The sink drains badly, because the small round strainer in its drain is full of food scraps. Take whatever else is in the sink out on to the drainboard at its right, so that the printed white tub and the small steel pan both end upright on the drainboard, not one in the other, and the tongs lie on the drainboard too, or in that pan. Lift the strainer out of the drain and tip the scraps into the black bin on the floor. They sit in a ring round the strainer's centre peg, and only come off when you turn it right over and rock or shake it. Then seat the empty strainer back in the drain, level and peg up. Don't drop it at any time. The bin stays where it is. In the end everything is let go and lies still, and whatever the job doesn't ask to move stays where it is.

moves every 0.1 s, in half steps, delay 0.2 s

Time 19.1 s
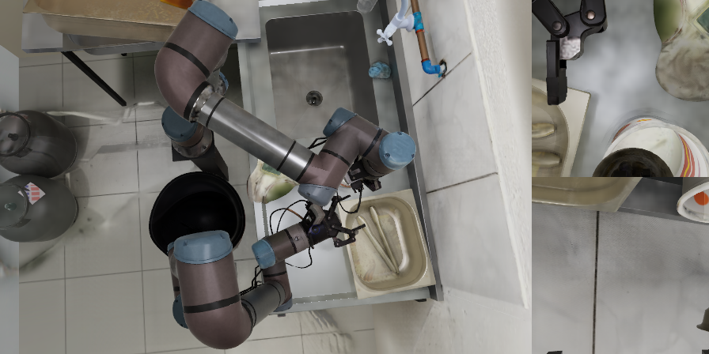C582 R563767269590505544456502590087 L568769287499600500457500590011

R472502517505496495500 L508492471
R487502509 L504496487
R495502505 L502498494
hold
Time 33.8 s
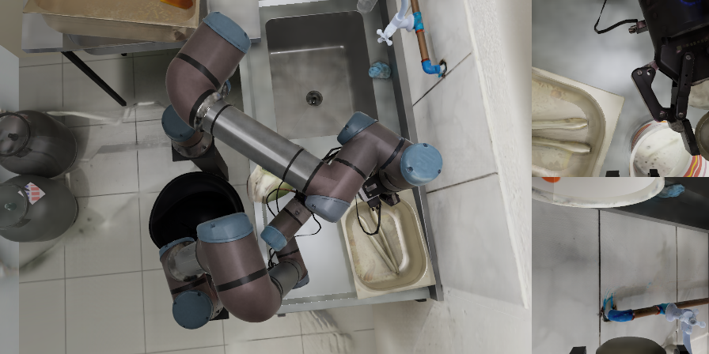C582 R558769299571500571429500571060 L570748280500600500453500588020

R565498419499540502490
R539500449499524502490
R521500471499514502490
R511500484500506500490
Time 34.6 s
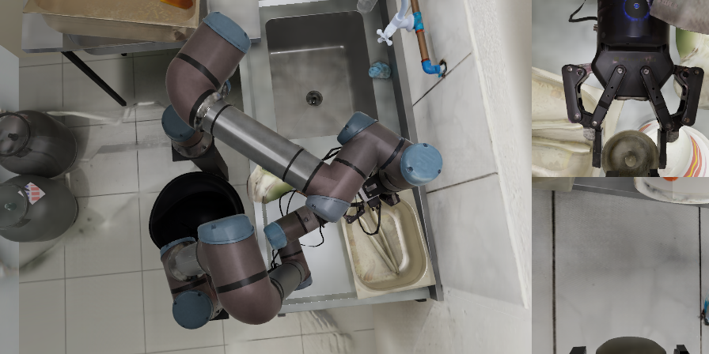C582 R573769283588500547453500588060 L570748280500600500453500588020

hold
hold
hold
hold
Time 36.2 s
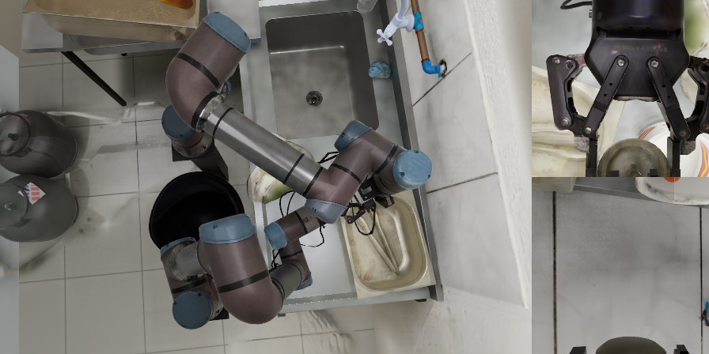C582 R573769283588500547453500588060 L571761280499600500453499588020

L499526502
L500516500
L500508500500500500479
L500504500500500500479
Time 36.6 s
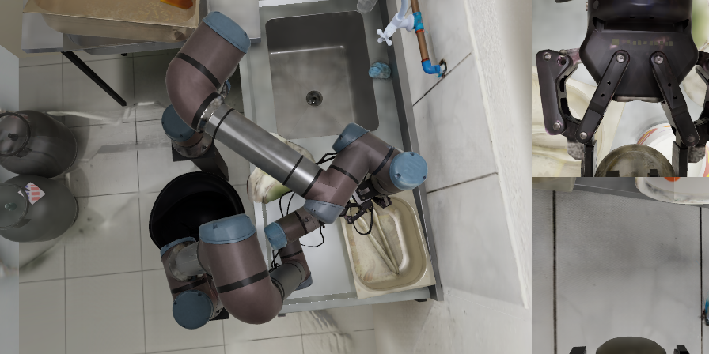C582 R573769283588500547453500588060 L571766280499600500453500588020

L500502500500500500479
hold
L500502500498500499489
L500500500498500499489
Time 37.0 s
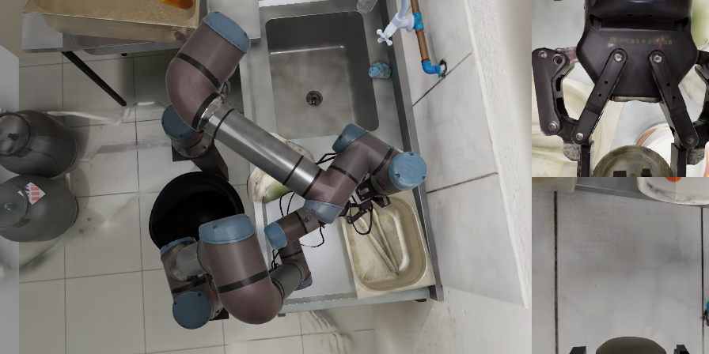C582 R574769282588500547453500588060 L571767280499600500453499588011

L500500500500500500489
hold
hold
hold
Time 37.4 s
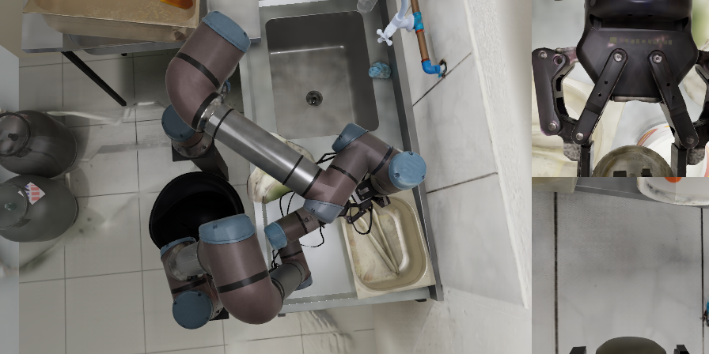C582 R574769282588500547453500588060 L571767280500600500453500588011

R499498502500500500527
R498498499500500500527
R498498499500500500527
R498498499500500500527
R479500488500500500521
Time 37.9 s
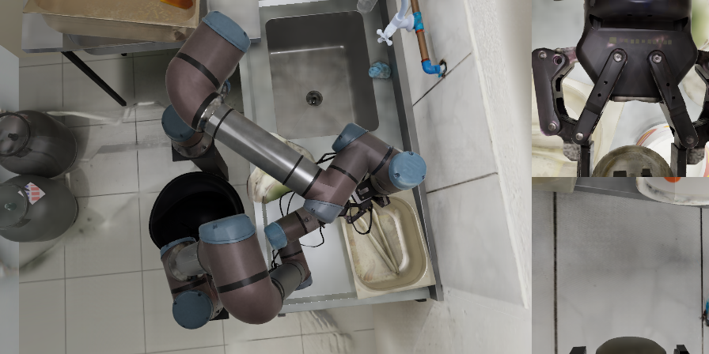C582 R573769283588500547453500588066 L571767280499600500453499588011

R459502476500500500506
R421502457
R391502438
R387502437 L494506521
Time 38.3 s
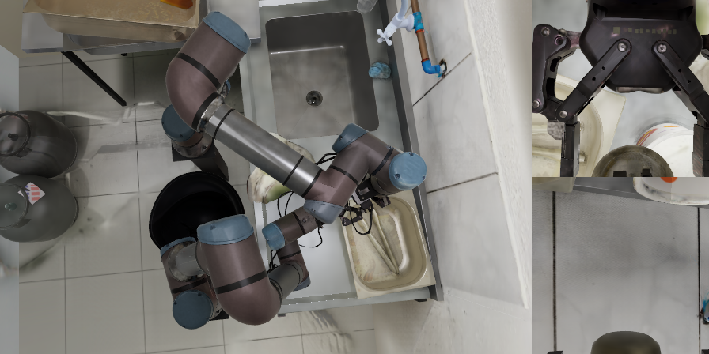C582 R570769281588500547453500588087 L571767280499600500453499588011

R394502441 L488512542
R425500456 L475524587
R452500472 L464532627
R474500482 L454544664
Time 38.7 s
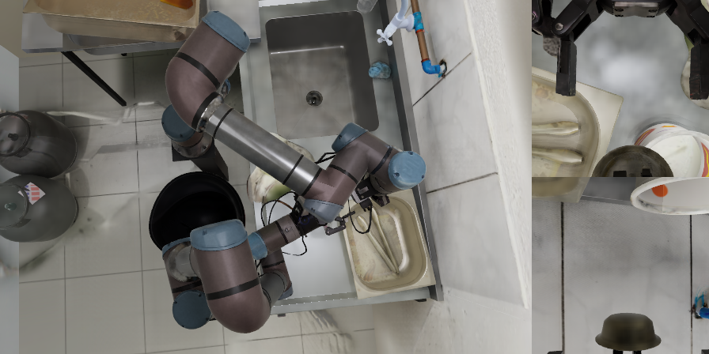C582 R557769274588500548452500588087 L570768283499600501453499588011

R488502490 L446550690
R495502495 L442556706
L439562714499502498490
L441568714499504498490
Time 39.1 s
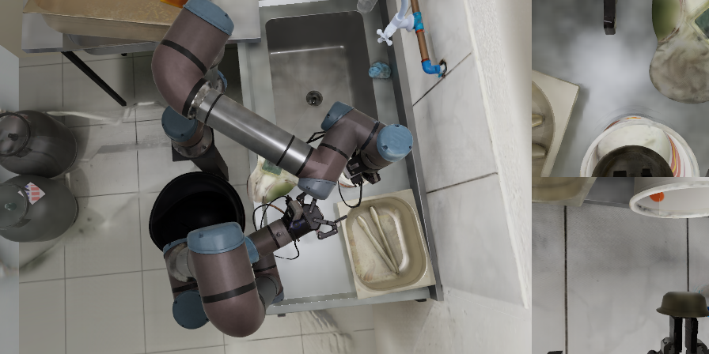C582 R554769272588500548452500588087 L566772299499600501453499588011

L443576715499508498490
L448584714500512500490
L453592711500516500490
L458602708500520500490
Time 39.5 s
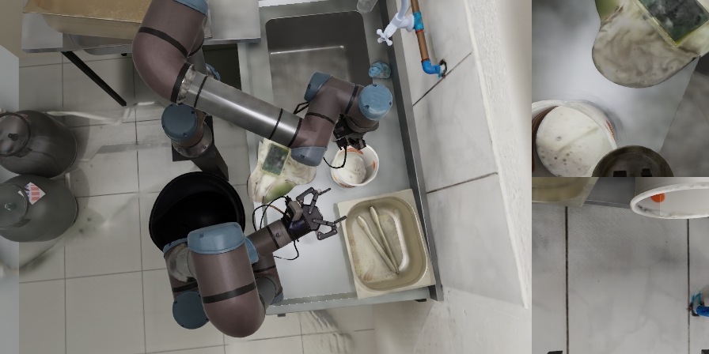C582 R553769272588500547453500588087 L558782328500600500455500589011

L463610706500524500490
L468618701500528500490
L473628698500532500490
L477638691500534500490
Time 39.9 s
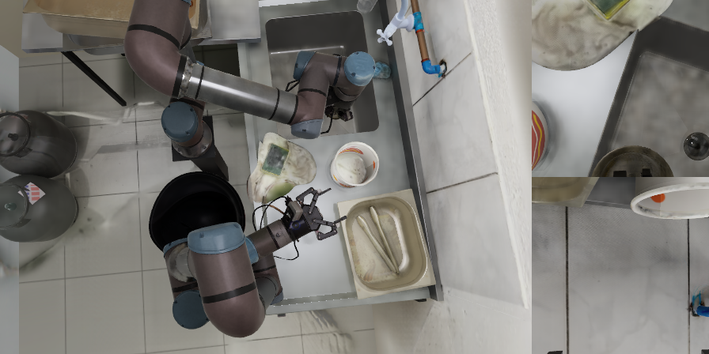C582 R553769272588500547453500588087 L554792350500600500461500592011

L479646685500534500490
L483660672500532500490
L486672660500530500490
L489688640500524500490
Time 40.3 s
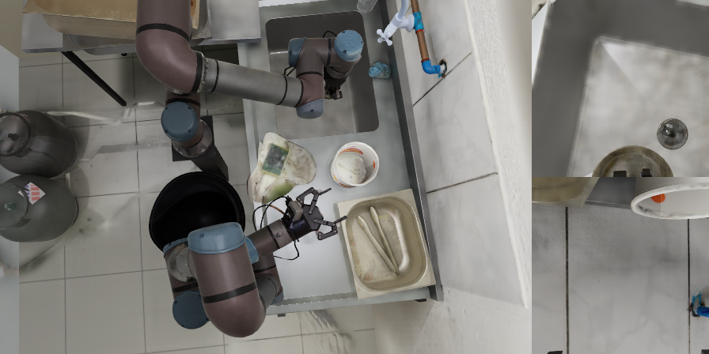C582 R554769272588500547453500588087 L552810376500600500476500597011

L492700624500522500490
L497712599500516500490
L500720579500512500490
L503726557500508500490
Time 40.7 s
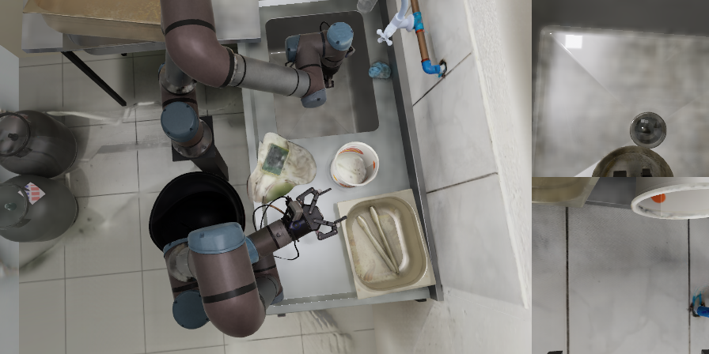C582 R554769272588500547453500588087 L551833392500600500486500599011

L505730541
L506724529
L508718523
L507682519
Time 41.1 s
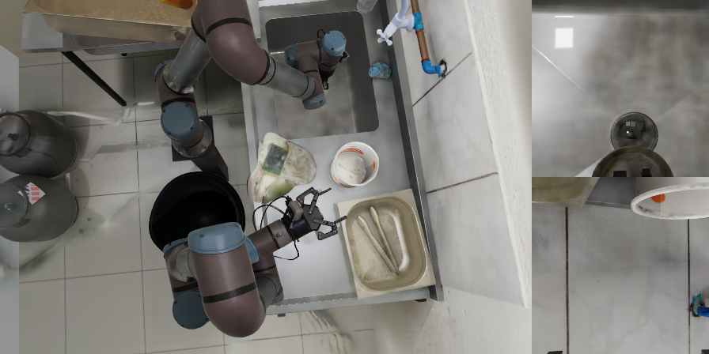C582 R554769272588500547453500588087 L552857398500600500489500599011

L506650514
L504600509
L500562506
L499534504
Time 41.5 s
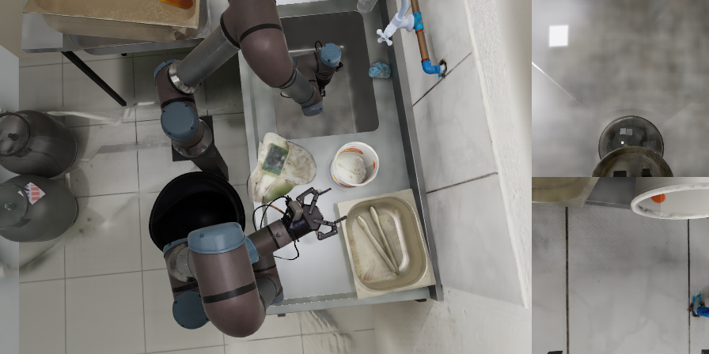C582 R554769272588500547453500588087 L553879401500600500490500599011

L499516502
L499508502
hold
hold
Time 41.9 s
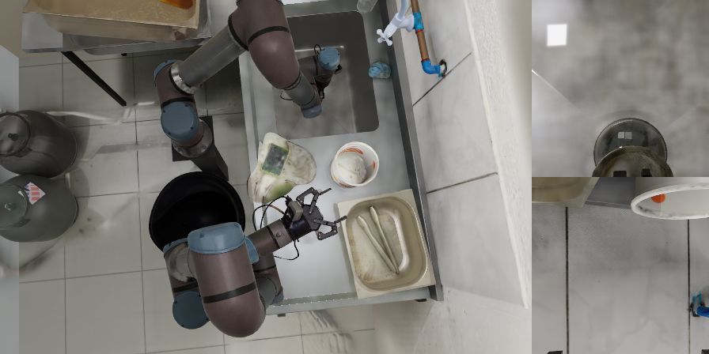C582 R554769272588500547453500588087 L553885401500600500490500599011

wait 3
L500516500
L500534500
L500560500
L500582500
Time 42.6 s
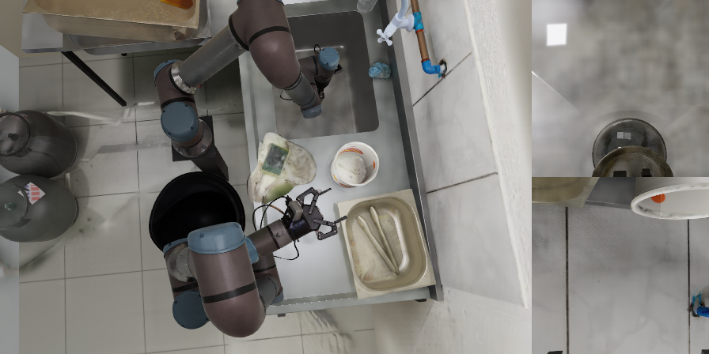C582 R554769272588500547453500588087 L553886401500600500490500599011

L500580500
L500574500
L500560500
L500550500
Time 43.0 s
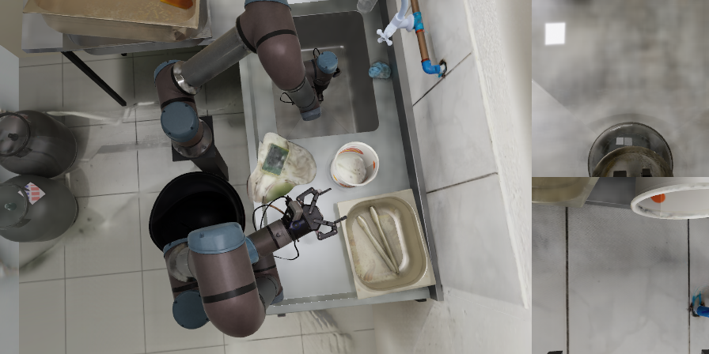C582 R554769272588500547453500588087 L553895401500600500490500599011

L500542500
L500538500
L500528500
L500518500
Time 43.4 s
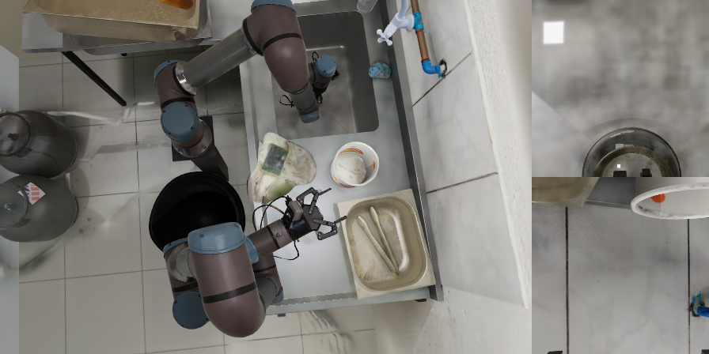C582 R554769272588500547453500588087 L553901401500600500490500599011

L500510500
L500506500
hold
hold
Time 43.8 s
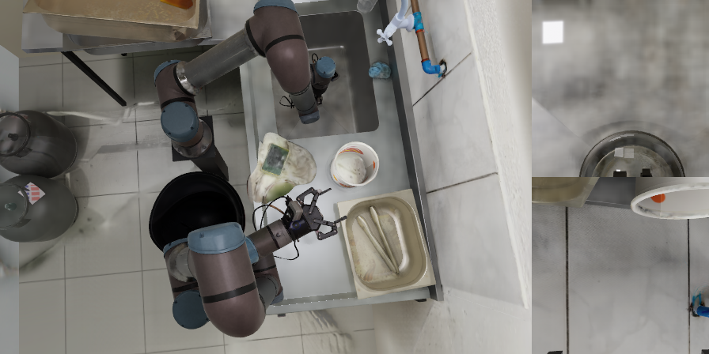C582 R554769272588500547453500588087 L553904401500600500490500599011

hold
L500498500500500500514
L500498500500500500507
L500496500500500500507
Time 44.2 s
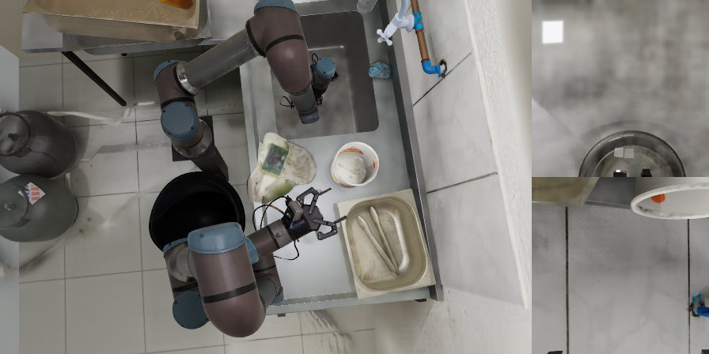C582 R554769272588500547453500588087 L553904401500600500490500599011

L500496500500500500507
L500476500
L500458500
L502426499500500500540
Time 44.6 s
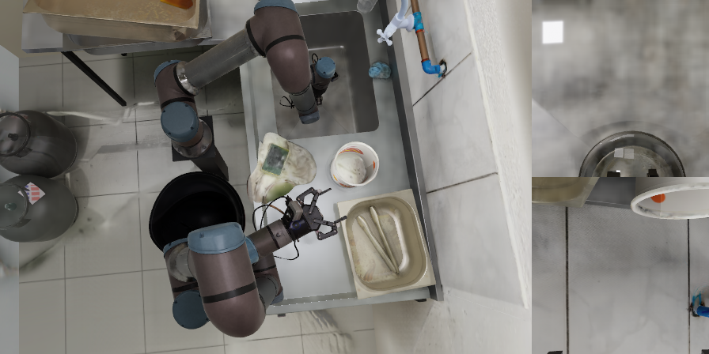C582 R554769272588500547453500588087 L553904401500600500490500599017

L504400499500500500540
L508364500500500500540
L511334499500500500540
L513324499500500500540
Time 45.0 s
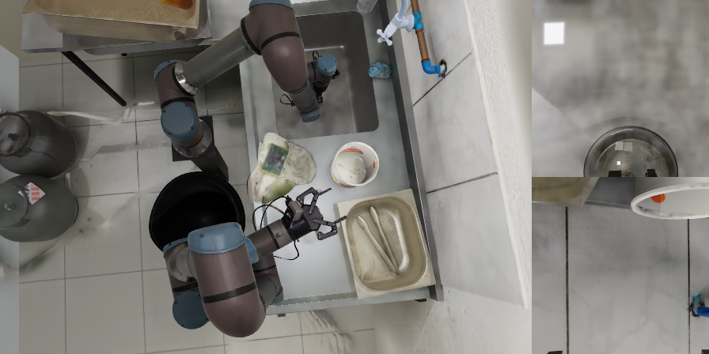C582 R554769272588500547453500588087 L553896401500600500490500599024

L513320499500500500540
L511348499500500500530
L509374498500500500530
L504416499500500500519
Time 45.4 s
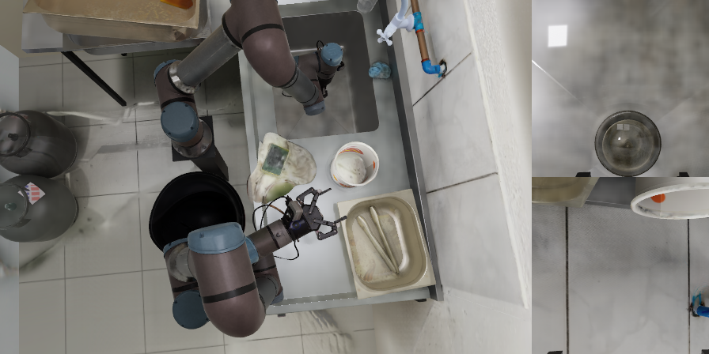C582 R554769272588500547453500588087 L555874402500600500490500599068

L502448499500500500506
L502470499
L504484499
L504492499
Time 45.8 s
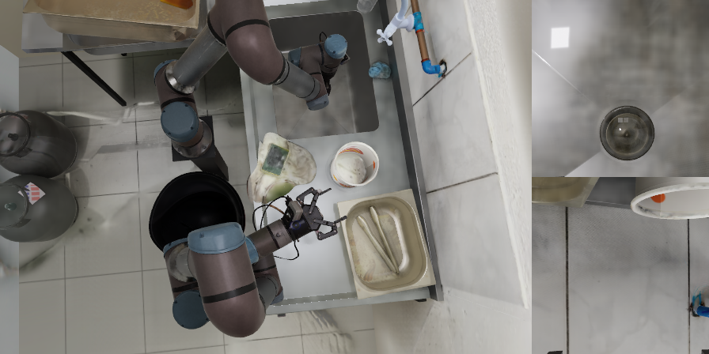C582 R554769272588500547453500588087 L555865402499600500490500599087

L504496499
hold
hold
hold
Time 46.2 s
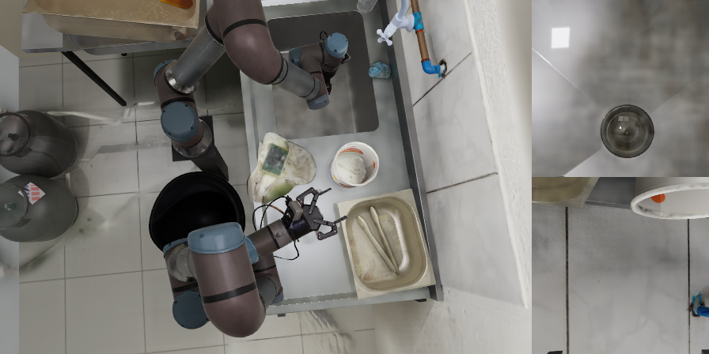C582 R554769272588500547453500588087 L556863402500600500490500599087

hold
hold
hold
hold
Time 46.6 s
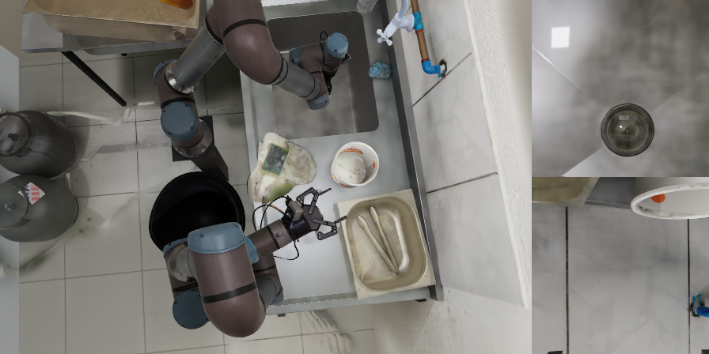C582 R554769272588500547453500588087 L556863401500600500490500599087

hold
hold
hold
hold
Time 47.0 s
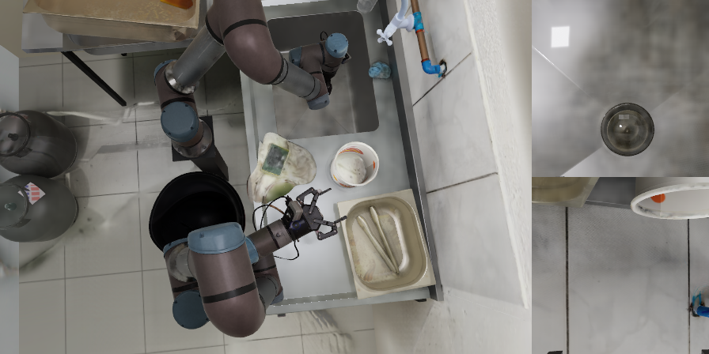C582 R554769272588500547453500588087 L556863401500600500490500599087

hold
hold
hold
hold
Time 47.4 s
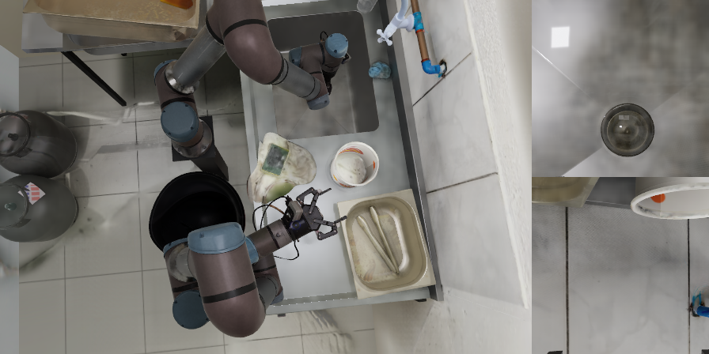C582 R554769272588500547453500588087 L556863401500600500490500599087

done
